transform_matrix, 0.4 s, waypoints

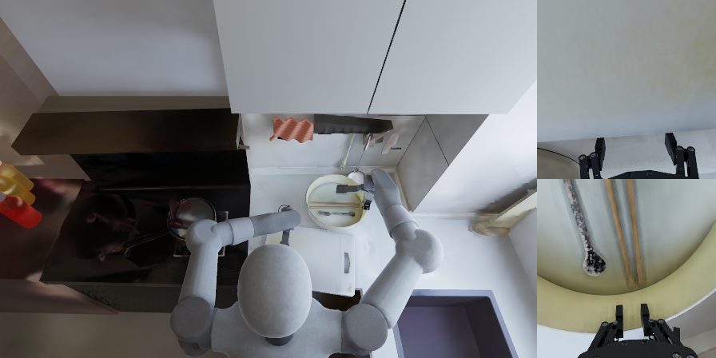R 582 -398 82, 20 -8 -98, 97 -14 21, 20. L 524 -46 20, 42 -4 -90, 11 99 1, 71. Camera -120 1 1307, 56 3 -82, 3 -100 -2
right matrix: 0.156 0.968 0.197 0.582 0.987 -0.144 -0.076 -0.398 -0.045 0.206 -0.977 0.082; gripper: 0.020
left matrix: -0.899 0.106 0.424 0.524 0.099 0.994 -0.038 -0.046 -0.426 0.007 -0.905 0.020; gripper: 0.071

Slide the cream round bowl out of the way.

right matrix: 0.157 0.967 0.198 0.582 0.987 -0.145 -0.075 -0.398 -0.044 0.207 -0.977 0.082; gripper: 0.021
left matrix: -0.900 0.107 0.422 0.474 0.100 0.994 -0.039 -0.041 -0.424 0.007 -0.906 0.019
